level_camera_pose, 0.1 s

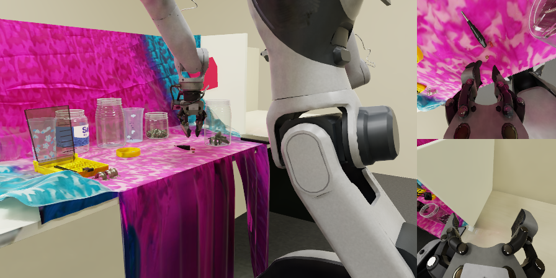R 237 -66 1646, -93 28 23, 25 3 97, 121. L -53 210 1196, 0 100 1, 95 0 32, 21. Camera 274, 0 19 98, 100 0 0
R559483662407528523525503597121 L487553549500600501595500532021

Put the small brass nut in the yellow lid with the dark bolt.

L487553549500600500595500532021
